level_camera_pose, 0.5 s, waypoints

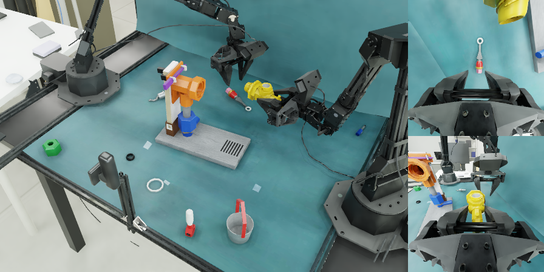R 179 678 884, -70 10 71, 71 0 70, 40. L 97 726 1041, 9 99 -11, -80 1 -60, 47. Camera 796, 0 69 73, 100 0 0
R545670471430510571571500570040 L524681510509599489420501440047

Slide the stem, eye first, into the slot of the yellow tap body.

R545671471430511571571501570000 L523683509507599489419499441045
